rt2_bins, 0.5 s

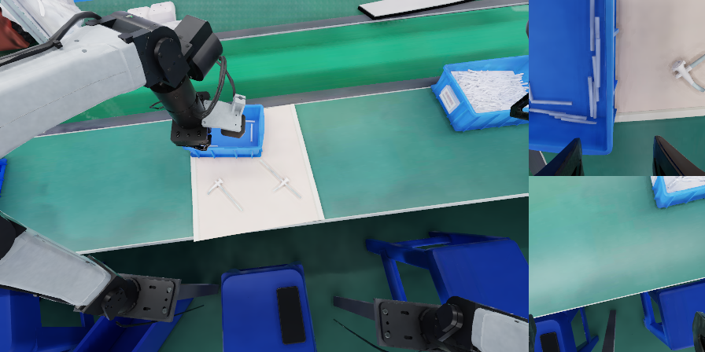R 281 -353 300, 45 1 -89, -1 -100 -1, 98. L 327 175 126, 13 3 -99, -99 -10 -13, 45. Camera 49 -4 556, 41 8 -91, 9 -100 -5

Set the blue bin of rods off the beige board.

0 128 128 128 128 128 128 0 131 119 117 126 127 129 139
